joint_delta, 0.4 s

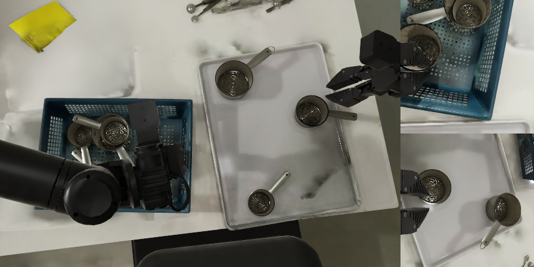R joints -104 -90 117 -123 -41 34 49, 372 -293 98, 8 44 -89, 96 -27 -4, 19. L joints -99 39 -128 -147 148 -29 75, 280 88 64, 19 6 -98, 7 -100 -5, 7. Camera 163 -6 862, 20 1 -98, -12 -99 -4

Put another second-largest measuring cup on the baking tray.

R500500500500500500500501 L408540598445621534541493
